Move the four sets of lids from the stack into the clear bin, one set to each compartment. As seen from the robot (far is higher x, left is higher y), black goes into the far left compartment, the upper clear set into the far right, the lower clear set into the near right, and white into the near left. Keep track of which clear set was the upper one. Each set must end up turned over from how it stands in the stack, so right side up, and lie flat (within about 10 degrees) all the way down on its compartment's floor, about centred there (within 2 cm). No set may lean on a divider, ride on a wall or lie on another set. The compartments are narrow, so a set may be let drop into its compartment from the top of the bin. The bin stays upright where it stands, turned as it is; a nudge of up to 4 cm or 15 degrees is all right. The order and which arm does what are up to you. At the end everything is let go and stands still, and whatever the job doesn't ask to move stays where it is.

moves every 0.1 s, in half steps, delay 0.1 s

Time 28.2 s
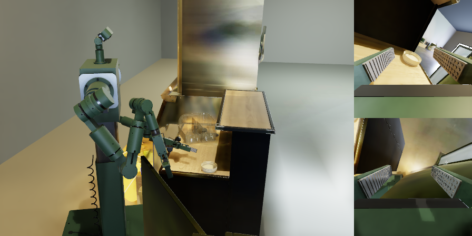C520 R491688568528596502513498401086e445674556 L528708664583509445452461421084e394682753

L539562463553520479500
L528546473539516483500e573482509
L518526482524510489500
L509512491513506494500e524492499
L504498499
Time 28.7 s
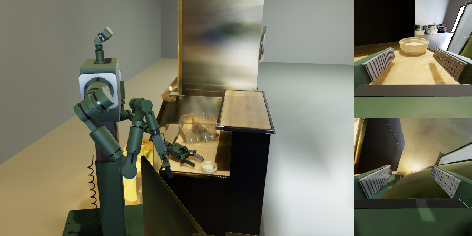C520 R491688568528596502513498401086e445674556 L535721656577518439438500422084e413678755

hold
hold
L511500489
L523500481
L529498478
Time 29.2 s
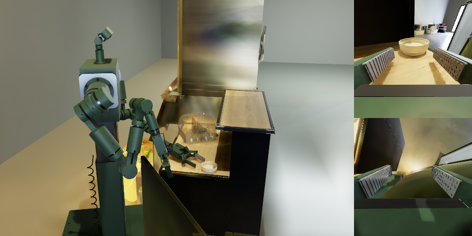C520 R491688568528596502513498401086e445674556 L537721655577518439438500422084e416677754

L531498476
L525496481
L518496484
L509498491500500500492
L502496498500500500492
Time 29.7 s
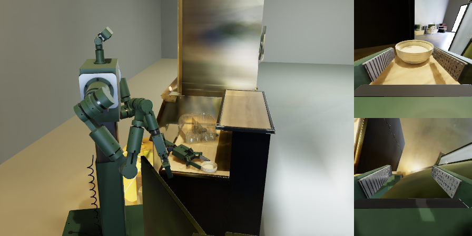C520 R491688568528596502513498401086e445674556 L543721650577518439438500422083e427671750

L500498500500500500484
L500500500500500500489
L500500500500500500492
L500500500500500500492
hold
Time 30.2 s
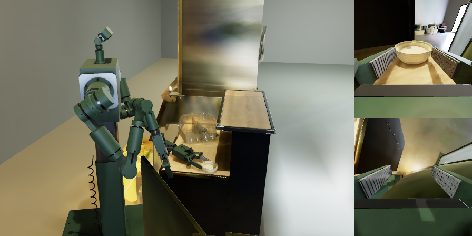C520 R491688568528596502513498401086e445674556 L543721650577518439438500422077e426671750

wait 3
L500484500
L500466500
L495450509490500503490
L490438519481500506490
L479428540464500514490e402524459
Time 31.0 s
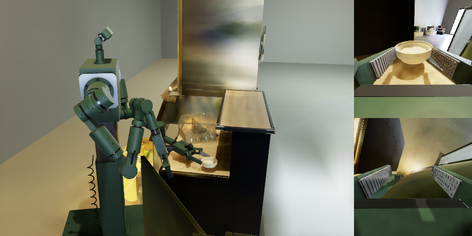C520 R491688568528596502513498401086e445674556 L542710651576515437437494423077e416675750

L469418556447502521490e410528490
L465424568442502525490
L463416566443508523490
L466422576440506529490
L466430588437504536490
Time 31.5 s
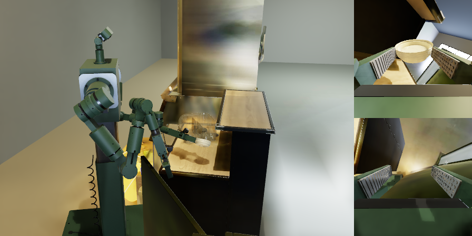C520 R491688568528596502513498401086e445674556 L532686669572494430442439446077e399681754

L466448605436502544490
L471462617435500550490
L474478624437496552490e429504533
L475490632436492556490e424500525
L477494634435490554490
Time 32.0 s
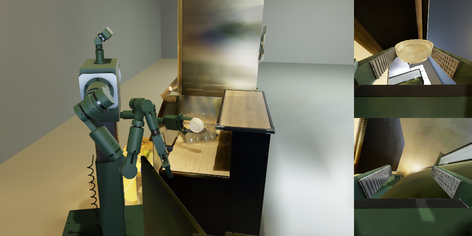C520 R491688568528596502513498401086e445674556 L525675702578488439486401501078e382683767

L475494632433490550490
L475494632429490547490
L477494632429490547490
L477494634428490543490e448486511
L475494632426490539490e452486498
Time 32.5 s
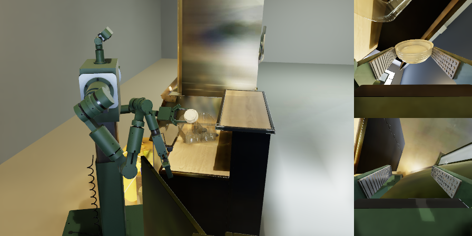C520 R491688568528596502513498401086e445674556 L518673740589490455526429566078e366681776

L482502627429486535490
L483512615436488528490
L490528593451488520490
L499542572468488516490
L501544557474490511490
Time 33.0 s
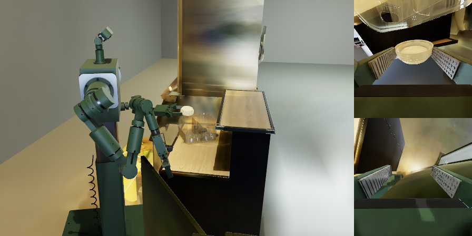C520 R491688568528596502513498401086e445674556 L515677767595492470528479594079e359678777

L502544547481492508490e512506471
L503536539483492506490
L504526531487494504490
L502514516494498503490
L500502502
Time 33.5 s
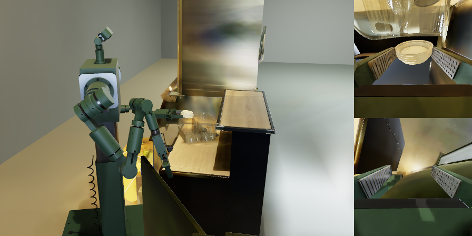C520 R491688568528596502513498401086e445674556 L516687778597494477522497597079e361679773

L500500500
hold
hold
L500500500500500500514
L500500500500500500508
L500500500500500500507
